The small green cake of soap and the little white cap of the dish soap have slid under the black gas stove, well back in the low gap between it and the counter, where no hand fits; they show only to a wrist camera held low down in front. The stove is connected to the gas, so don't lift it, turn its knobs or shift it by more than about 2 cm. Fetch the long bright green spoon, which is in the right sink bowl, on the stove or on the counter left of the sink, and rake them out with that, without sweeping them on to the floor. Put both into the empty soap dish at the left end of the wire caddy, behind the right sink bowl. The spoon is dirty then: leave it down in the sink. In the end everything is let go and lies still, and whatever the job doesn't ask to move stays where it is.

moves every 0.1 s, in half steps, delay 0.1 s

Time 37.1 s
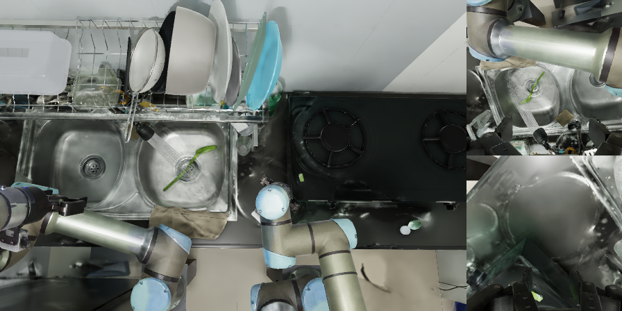C577 R550777284522595522427501568046 L407713271518596521403513522088

R657492483506512495500
R657492483506512495500
R659494481504512496500
R659496481504514496500
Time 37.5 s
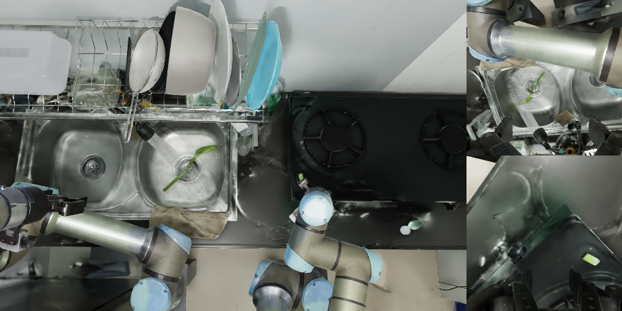C577 R578776281526594523433501574046 L407713271518596521403513522088

R659496481504514496500
R656502475506512495500
R656510468504510498500
R649526456502508500500
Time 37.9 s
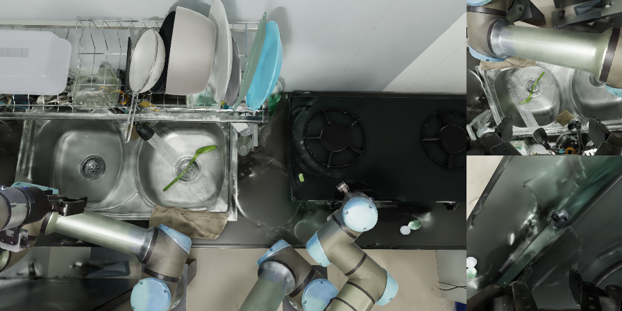C577 R607775277531592523439501579046 L407713271518596521403513522088

R646536450500508502500
R635554439498506502500
R630562434496504504500
R618572425497502506500
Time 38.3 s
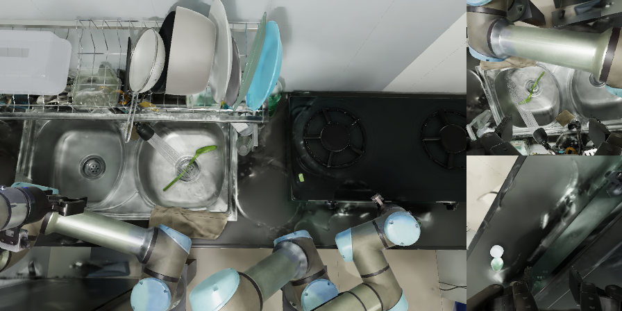C577 R634782267531593521443500582046 L407713271518596521403513522088

R613576423497500508500
R598572429497500506500
R587566438495500507500
R560546456
